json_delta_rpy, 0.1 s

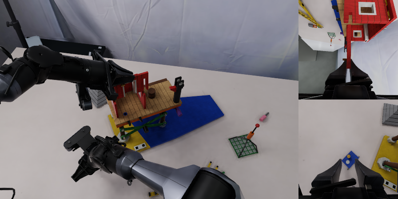R 243 167 55, 26 42 -87, 85 -52 1, 37. L 389 69 287, 45 -74 -50, 86 52 0, 5. Camera -16 -55 734, 60 10 -79, 16 -99 0

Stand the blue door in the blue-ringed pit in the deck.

{"right": {"position": {"x": 3.8, "y": 0.8, "z": -4.3}, "rotation": {"roll": -0.2, "pitch": -0.2, "yaw": 0.2}}, "left": {"grip": 0.00}}
